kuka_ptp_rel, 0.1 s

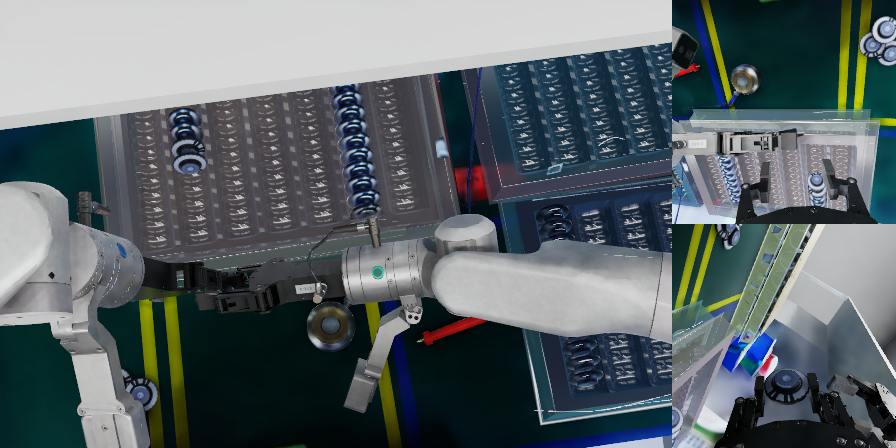R joints 47 36 -88 -99 -75 -12 -12, 305 152 166, 5 97 -23, -49 23 84, 40. L joints -104 68 106 -124 4 -38 -68, 301 181 233, 3 -23 -97, 3 97 -23, 49. Camera 170 49 1021, 22 -3 -98, -12 -99 0

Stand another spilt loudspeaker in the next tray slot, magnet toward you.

R: PTP_REL {A1 -2.64, A2 -0.21, A3 3.25, A4 0.13, A5 10.21, A6 -2.61, A7 4.74}
R: GRIP(28.3)
L: PTP_REL {A1 -0.33, A2 0.02, A3 -0.03, A4 -1.22, A5 0.30, A6 1.10, A7 -0.58}
L: GRIP(49.0)
